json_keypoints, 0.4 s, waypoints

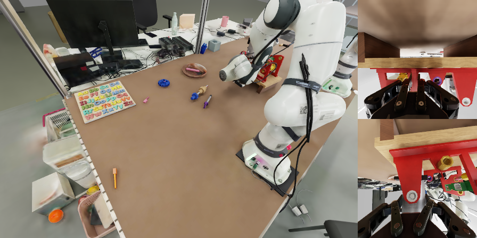R 526 -102 193, 5 94 -35, -99 10 12, 65. L 394 -1 119, -12 -98 -13, 99 -12 1, 19. Camera 4 1086 669, 47 -45 -76, -62 -78 7
{"right": {"points": [519.5, -214.3, 234.4, 567.7, -106.2, 187.7, 483.9, -97.8, 197.6]}, "left": {"points": [407.6, 116.7, 135.3, 412.9, -3.7, 119.5, 374.5, 0.9, 119.3]}}

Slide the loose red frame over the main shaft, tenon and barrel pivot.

{"right": {"points": [519.4, -214.3, 234.3, 547.7, -104.1, 190.0, 503.8, -99.7, 195.2]}, "left": {"points": [407.5, 111.6, 134.4, 403.9, -7.6, 117.5, 383.9, -5.3, 117.5]}}
